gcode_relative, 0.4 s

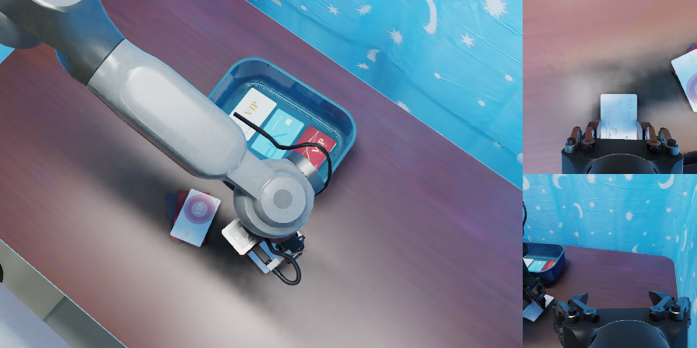R 295 -335 228, 78 22 -59, 27 -96 0, 89. L 360 -74 26, 0 -1 -100, 15 99 -1, 53. Camera 166 -211 1092, 24 20 -95, 64 -77 0

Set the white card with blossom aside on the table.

T2 G91 G1 X-0.1 Y-0.7 Z-8.7 A-0.1 B0.0 C-0.1 S49.7
